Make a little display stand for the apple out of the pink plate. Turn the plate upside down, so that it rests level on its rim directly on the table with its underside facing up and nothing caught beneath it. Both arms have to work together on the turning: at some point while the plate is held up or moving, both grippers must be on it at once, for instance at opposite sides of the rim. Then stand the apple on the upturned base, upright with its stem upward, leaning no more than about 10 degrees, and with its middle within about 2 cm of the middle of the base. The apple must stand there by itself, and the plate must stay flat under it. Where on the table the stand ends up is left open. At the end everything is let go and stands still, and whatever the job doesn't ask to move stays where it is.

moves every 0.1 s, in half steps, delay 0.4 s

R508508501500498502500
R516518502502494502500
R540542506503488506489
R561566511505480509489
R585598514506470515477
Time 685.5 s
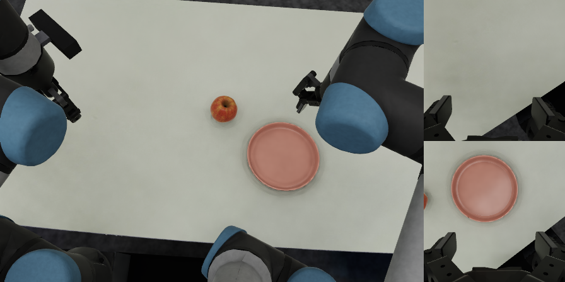C568 R555651318499600497571499429085 L430650327501600500573499432085

R601620517508462519477
R609638518512456521471
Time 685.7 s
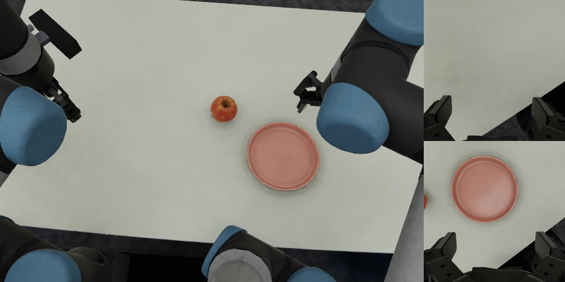C568 R556651318498600497571499430085 L430650327501600500573499432085

R613648517513450524473
R603652516513448526469
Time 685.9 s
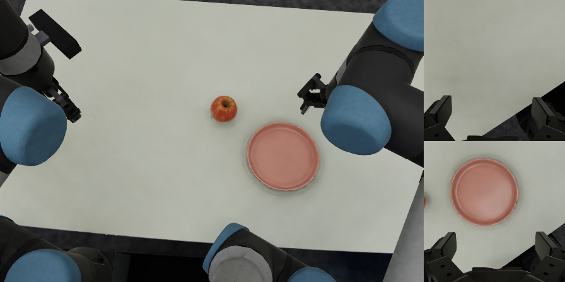C568 R560654319497600498574501433081 L430649327501600500573499432085

R595650515515446528471
R577646513515444528471
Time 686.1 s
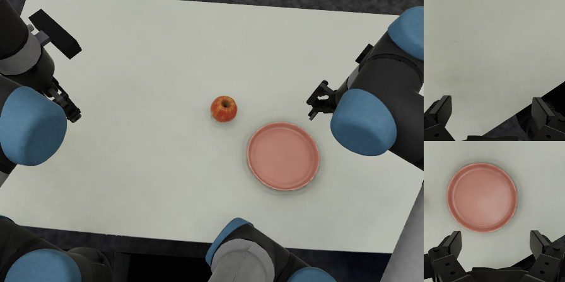C568 R565661320494600499579505438069 L430649327501600500573499432085

R563640511515442530475
R541634509515440530486
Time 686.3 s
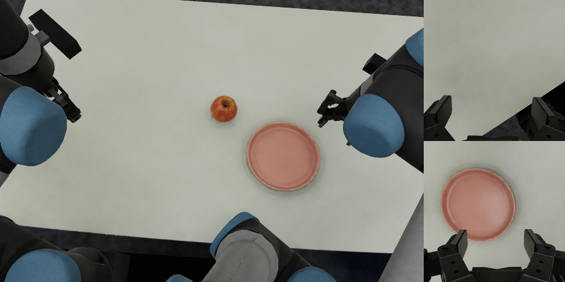C568 R572669321489599501584510447056 L430649327501600500573499432085

R526630505517438530489
R510608503513452524500
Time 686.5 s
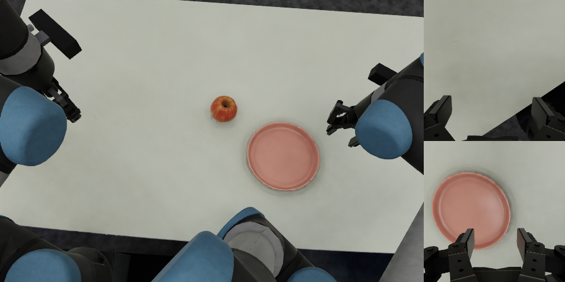C568 R578678323483599503589516457042 L430649327501600500573499432085

R498588500510464519500
R494560499505478513500
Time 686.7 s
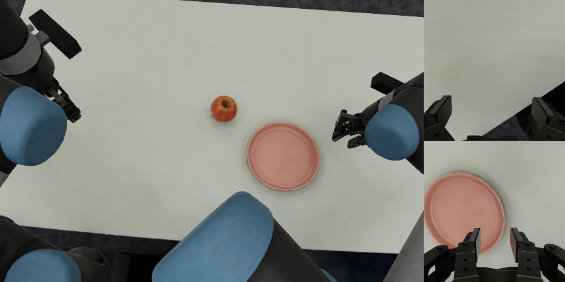C568 R583686324477597503592523469029 L430649327501600500573499432085

R492538497503488508500
R494522497502494504500
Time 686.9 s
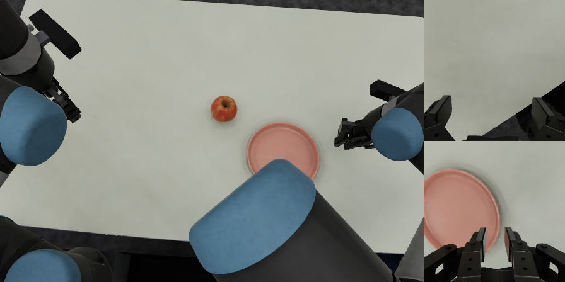C568 R585694324471596503594529482022 L430649327501600500573499432085

R494512497
R496508498
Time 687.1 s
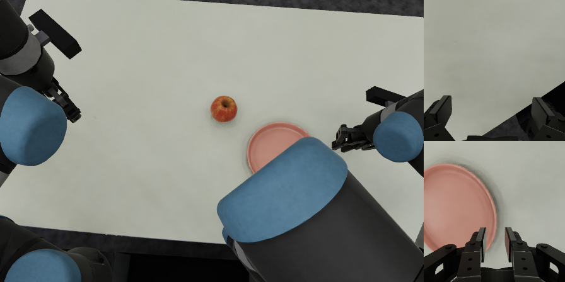C568 R585699324467594503594533491022 L430649327501600500573499432085

R496506498
R496504498
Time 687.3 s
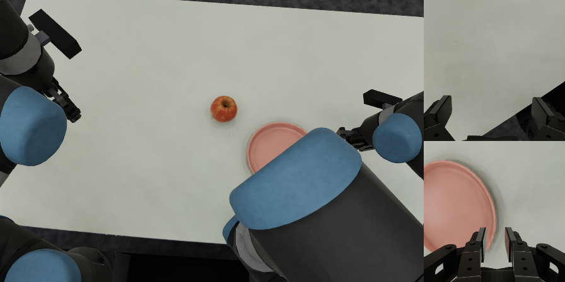C568 R585702324465594503594535494022 L430649327501600500573499432085

R498504498
hold
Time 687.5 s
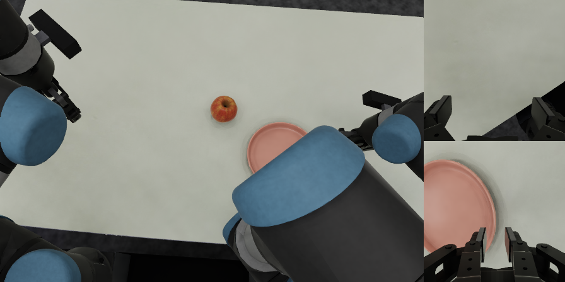C568 R585702324465594503593535495022 L430649327501600500573499432085

hold
hold
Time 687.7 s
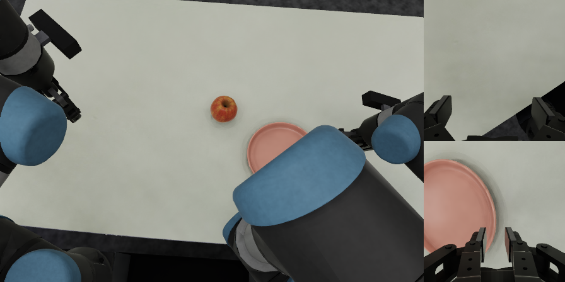C568 R585703324465594503593535495022 L430649327501600500573499432085

hold
R496512500
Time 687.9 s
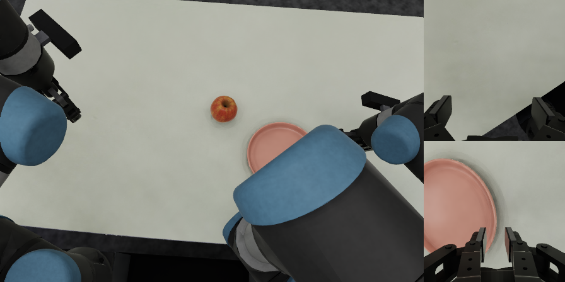C568 R584703324464593503593536495022 L430649327501600500573499432085

R492526499
R482548500
R474568501
R472570501
R472568503
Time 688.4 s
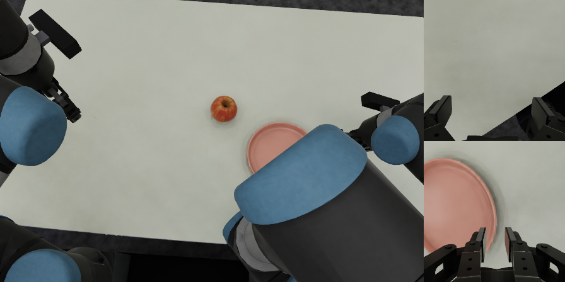C568 R584704324464593502593536495022 L430649327501600500573499432085

R476558501
R480548502
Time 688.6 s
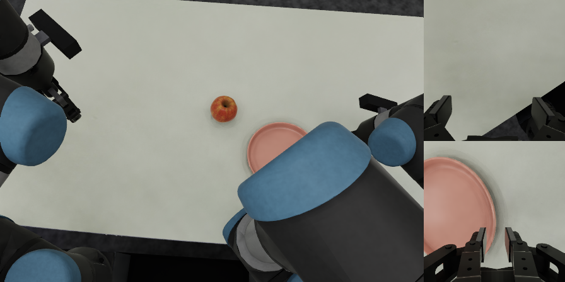C568 R584706324464593503593536495022 L430649327501600500573499432085

R484538502
R486532502
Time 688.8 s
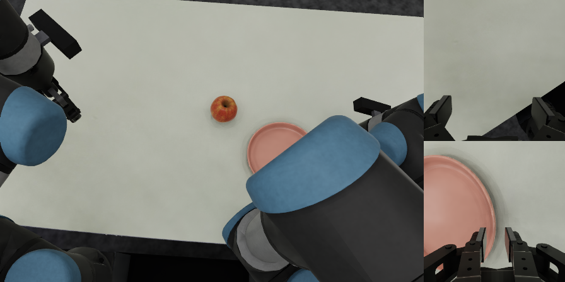C568 R582711324464593503593536495022 L430649327501600500573499432085

R490522501
R492514501
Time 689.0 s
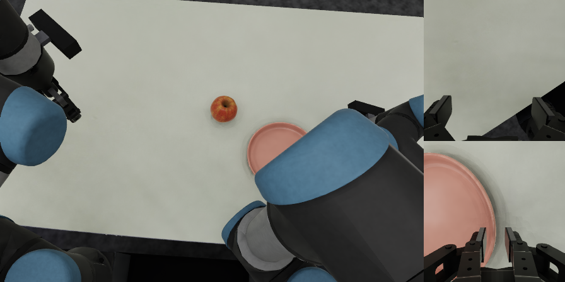C568 R581714324464593503593536495022 L430649327501600500573499432085

R496508502
R496504502
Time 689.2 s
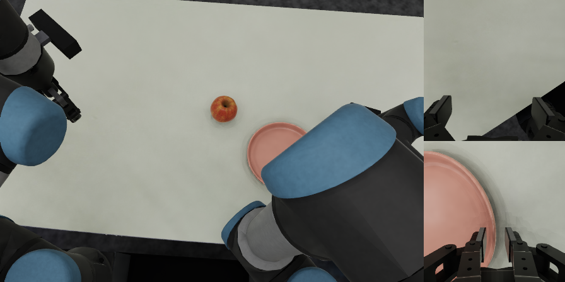C568 R580717324464593503593536495022 L430649327501600500573499432085

hold
hold
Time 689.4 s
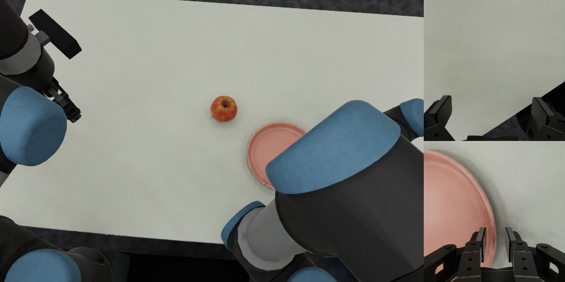C568 R579718324464593503593536495022 L430649327501600500573499432085

R498500500500500500478
R498500500500500500478
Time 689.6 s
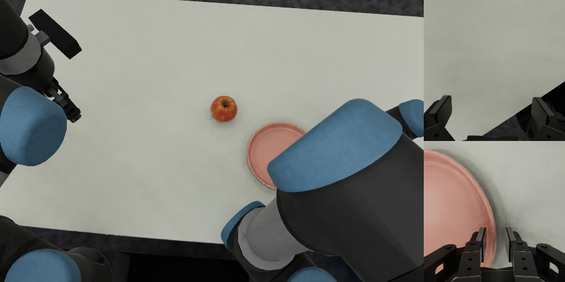C568 R579719324464593503593536495022 L430649327501600500573499432085

R500500500500500500478
hold
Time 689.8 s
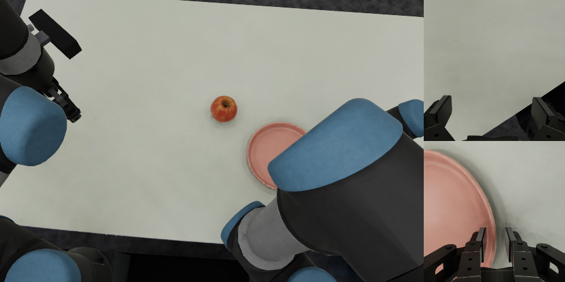C568 R579719324464593503593536495022 L430649327501600500573499432085

R500502500500500500491
R500498498500500500492
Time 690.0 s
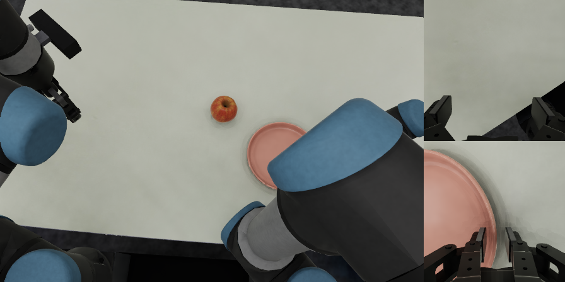C568 R579719324464593503593536495022 L430649327501600500573499432085

R500484500500500500493
R498470500500500500493
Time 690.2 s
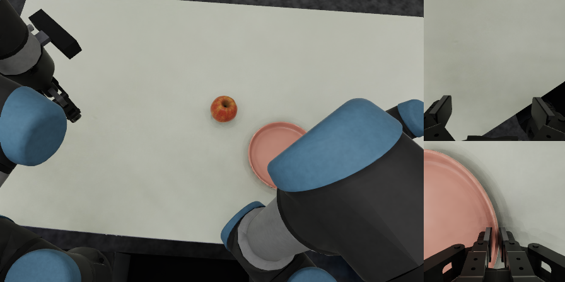C568 R578719324464593503593536495009 L430649327501600500573499432085

R485436508506496497493
R472404519515492496493
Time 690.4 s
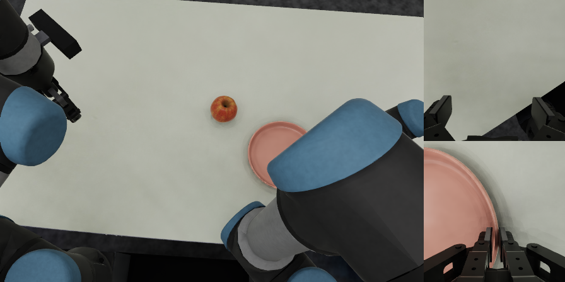C568 R578719324464593503593536495008 L430649327501600500573499432085

R443378538529488491493
R418360553540482488493
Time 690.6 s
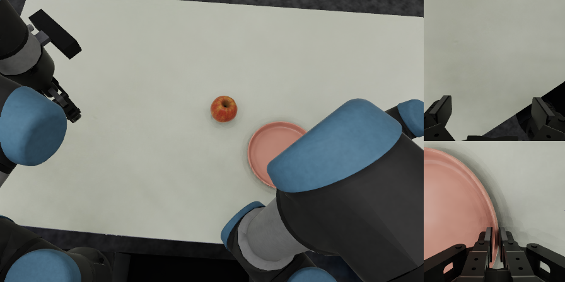C568 R578719324464593503593536495007 L430649327501600500573499432085

R392360568548480487494
R372364578550480486494
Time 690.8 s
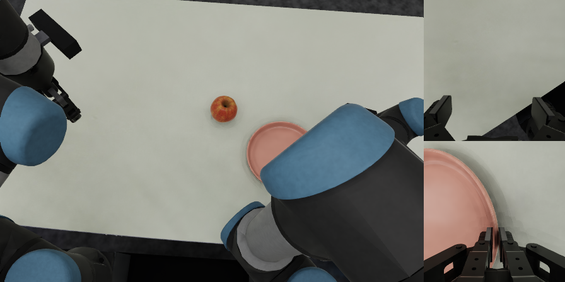C568 R577716324464593503593536495007 L430649327501600500573499432085

R356376584550480486494
R347386589548480487494
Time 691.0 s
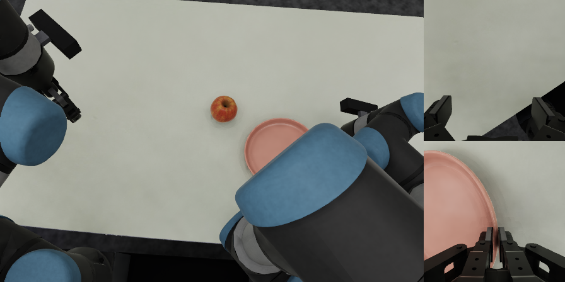C568 R575709326465594507594535499006 L430650327501600500573499432085

R338396594546480487494
R334404596546480489494
